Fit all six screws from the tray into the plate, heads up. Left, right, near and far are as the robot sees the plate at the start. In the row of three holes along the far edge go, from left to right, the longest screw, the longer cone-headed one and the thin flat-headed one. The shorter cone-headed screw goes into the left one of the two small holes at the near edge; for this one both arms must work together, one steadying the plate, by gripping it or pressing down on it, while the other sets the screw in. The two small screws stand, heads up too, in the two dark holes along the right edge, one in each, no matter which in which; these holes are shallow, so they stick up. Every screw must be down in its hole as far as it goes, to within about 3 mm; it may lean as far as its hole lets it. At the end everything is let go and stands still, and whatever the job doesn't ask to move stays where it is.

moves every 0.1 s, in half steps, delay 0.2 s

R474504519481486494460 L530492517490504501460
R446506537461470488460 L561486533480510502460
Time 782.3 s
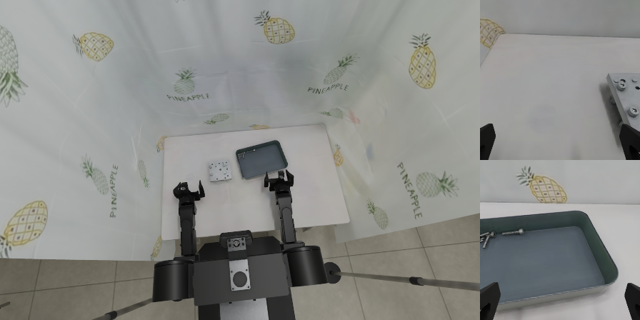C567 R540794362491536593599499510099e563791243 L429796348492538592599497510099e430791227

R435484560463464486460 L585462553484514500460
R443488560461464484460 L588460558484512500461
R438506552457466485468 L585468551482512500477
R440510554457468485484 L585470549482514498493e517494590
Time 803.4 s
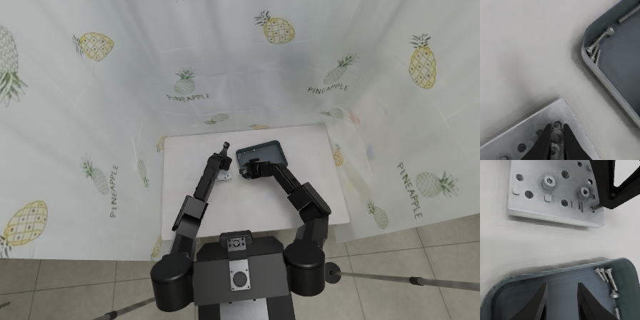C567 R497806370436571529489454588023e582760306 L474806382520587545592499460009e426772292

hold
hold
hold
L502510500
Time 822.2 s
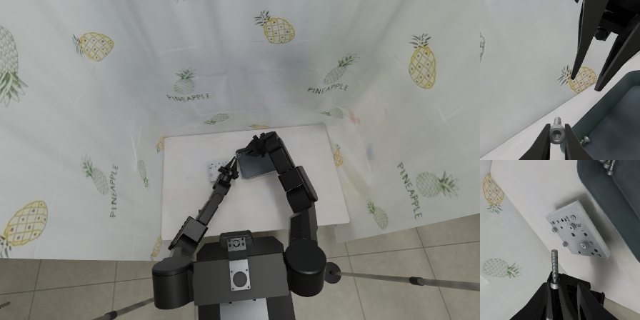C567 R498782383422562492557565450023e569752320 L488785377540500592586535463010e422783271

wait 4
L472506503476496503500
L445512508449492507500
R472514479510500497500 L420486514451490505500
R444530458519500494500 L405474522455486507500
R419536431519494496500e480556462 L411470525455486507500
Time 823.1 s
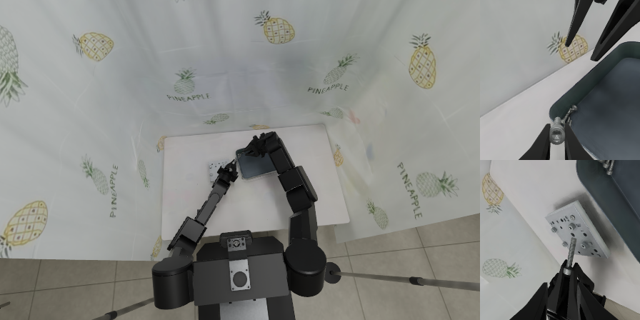C567 R498783383423563494558565451023e568753319 L485792376537528588586526456010e421782272

R417536429519492496500e474554463 L421472524453490505500
R428526436521492494500 L417480523451490507500
R428526440523496494500 L409484527451486511500
R423532434521494494500 L407494526449486511500
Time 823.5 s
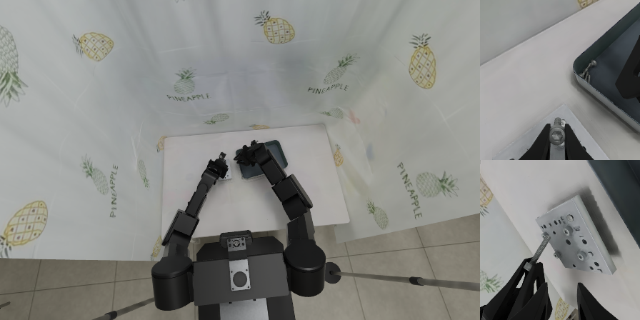C567 R485791374427568503562568460023e564762313 L471792377529564571588512454010e415777278

R425534432519494494500 L409500525447486508500
R454516457512496497500 L434520519471488505500
R482500476 L463538512494492501500
R502494496 L481540494
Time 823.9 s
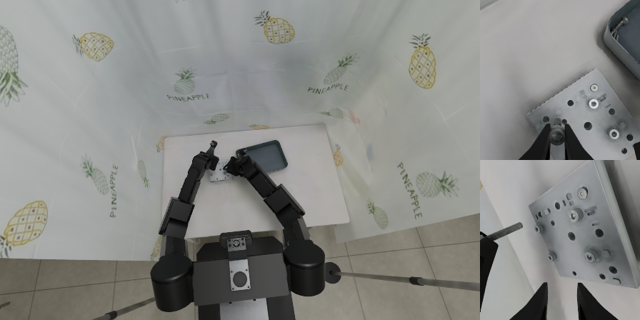C567 R472798364431571511566569471023e557770307 L458792379520586546591501458011e412770288

R508496503 L483530490496498504500
R508496503 L486512497
R508496503 L486504501
R508498503 L486504499
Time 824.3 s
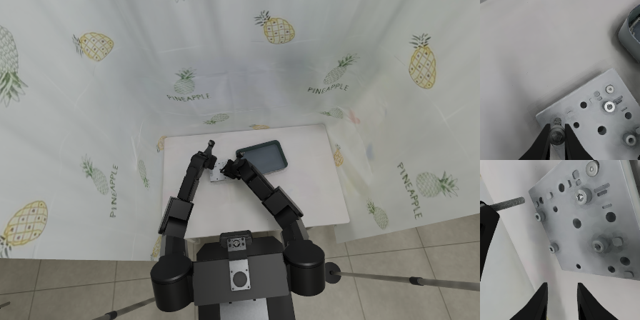C567 R470798361430571510566569471023e555771305 L456796380519587545591501459011e412769289

R506500501 L486504499
L486504499
L490504499
L496502500
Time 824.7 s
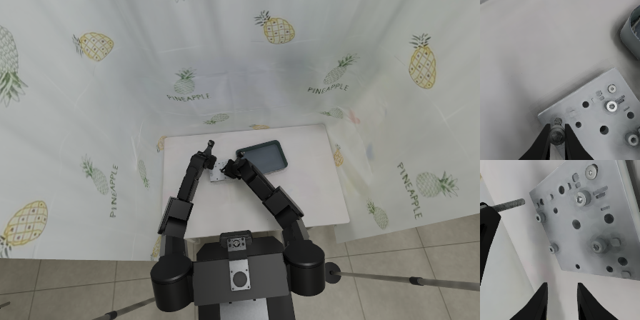C567 R470798362430571511566569472023e556771305 L455796380519587545591501460011e411769288

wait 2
L500504496
L501506492
L501512492
L500514496
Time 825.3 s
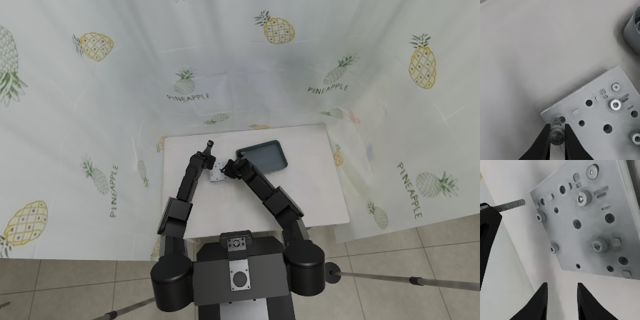C567 R470798362430571511566570472023e556771305 L454797380518588545591501460011e411769288

L500512498
L500512498
L498516498e492496501
L498520498e492496501
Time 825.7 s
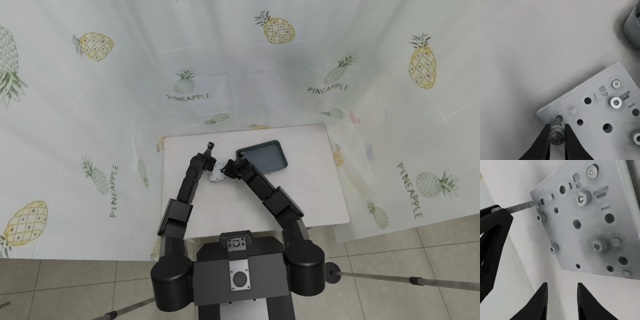C567 R470798362430571511566569472023e556771305 L454799379519587545591501460011e411770287

L496516498
L498506500
hold
hold
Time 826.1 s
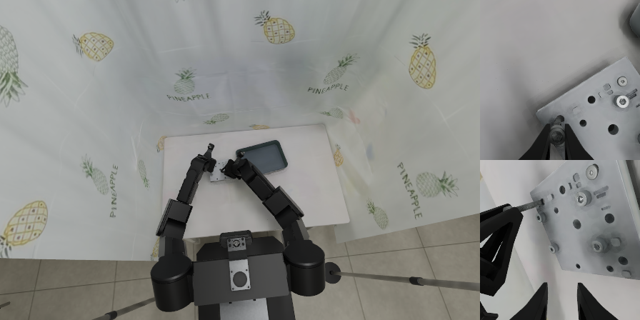C567 R470798362430571511566569472023e556771305 L454802378518587545591502459011e410770286

hold
L504504498
L504508498
L504510498
L504512498
L502510498
L502508498
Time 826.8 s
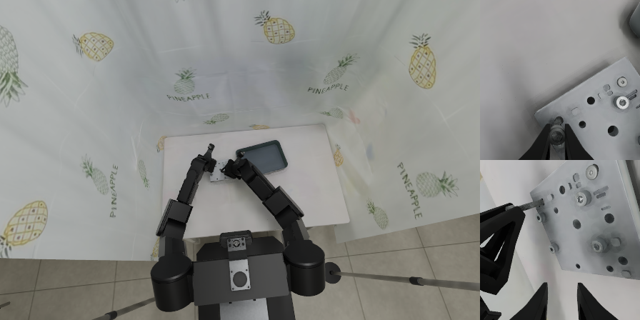C567 R470798362430571511566569472023e556771305 L454803378518587546591502460011e410770286

L504502500
L504500500
L504500500
L504500500
L504500500
L504500500
hold
R509502511513478493494 L504510500
R520504522526458487494 L504520498
R536512536531454477490 L504526496
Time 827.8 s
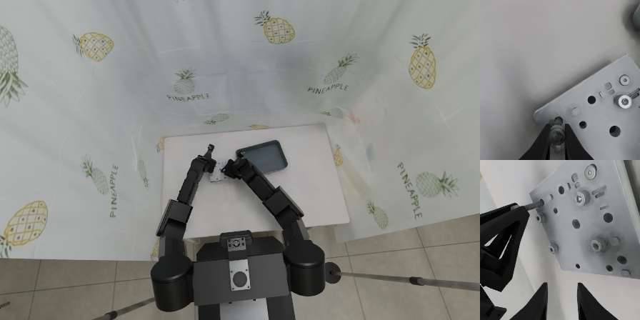C567 R470797361430570510567570476022e557770306 L454804378518587545592502460011e410770286

R538516538531456477494 L506528497
R531520529528454479500 L506516499
R531520529526454479500 L508508499
R537518534528456479500 L508500499500500500514
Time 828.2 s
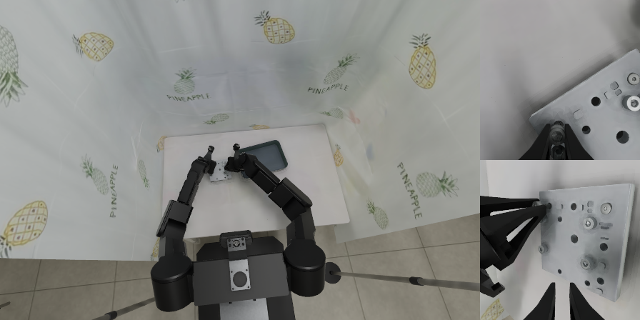C567 R474796366435576504575563518011e564760315 L453809378518587545592502460011e410771286

R538516536530456479500 L508500499500500500511
R538518536528456479500 L509474507500502498507
R536516536528456479500 L508448515
R536514538528458479500e492462523 L517432494517488494500
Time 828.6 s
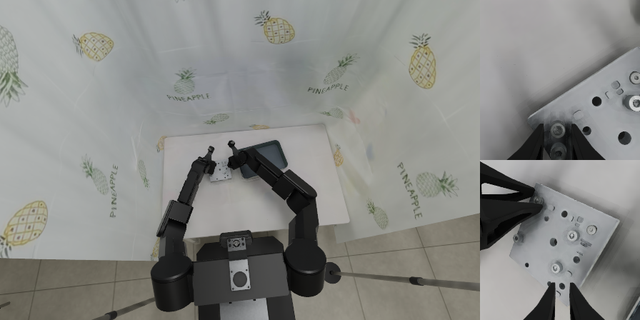C567 R479798371444583501567545559011e566751321 L453809378517588544592502460021e410771285

R536512538528458479500e492464523 L525416476533474491500
R532514536528458481500 L542426442537476488500
R530510535530456481500 L550448427534476485500
R530508535528456481500 L545440434533474487500
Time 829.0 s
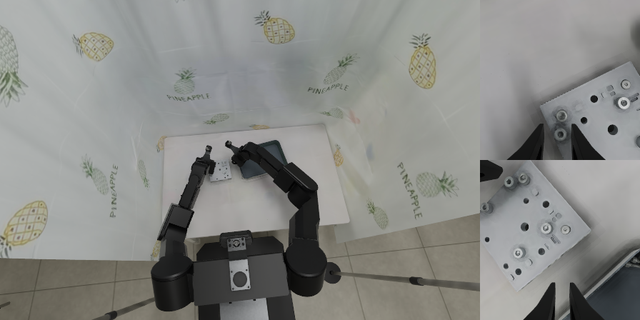C567 R484799376454589502549523584011e565744326 L452801377512584553596504472021e411773282

R530508535528456481500 L540426442536474486500
R528506535530456481500 L532446465523488488500
R523504533530454481500 L520474484509500493500
R519504530528454481500 L500486502
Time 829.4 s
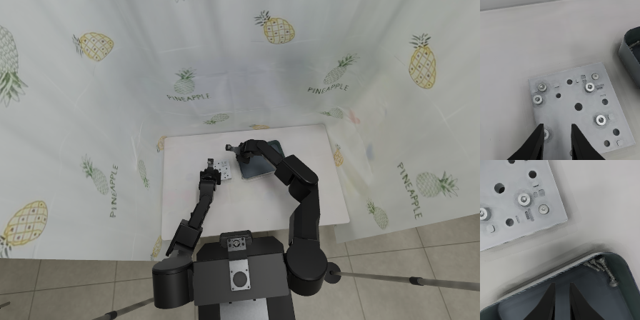C567 R491801384464593511512493599011e563733331 L460792362504569572600502493021e419784266

R519502530528454481500 L497486506
R519502528530454483500 L497488506
R517502528530454483500 L498488504
R509512511515472488500 L500490502
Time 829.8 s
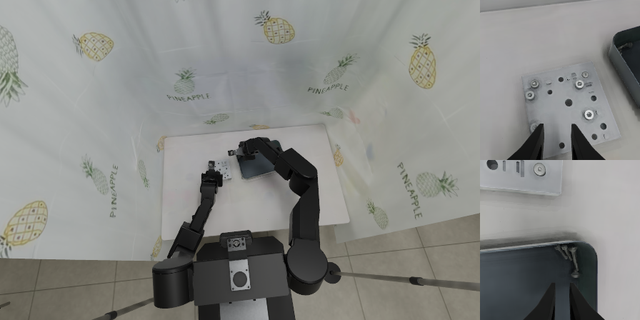C567 R496802390470593521475471592011e560725334 L461791361505568573600500493021e421786263

R498520498502492496500 L500490502
R494554497e476532496 L500494502
R496582500 L500496502
R486576501494504499500 L500496502
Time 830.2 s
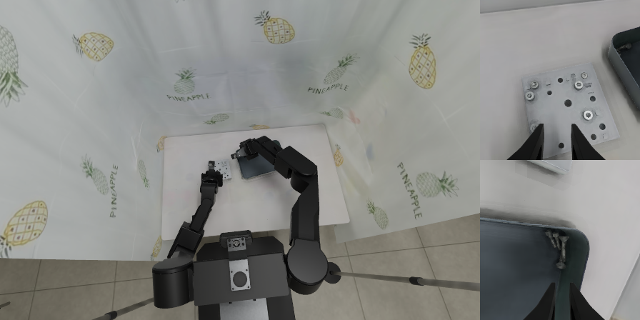C567 R498804394472592527458463582011e558722335 L461791361505567574600500493021e421786263

R480542518 L500496502
R487508525 L500496502
R498496518 L500496502
R509498509
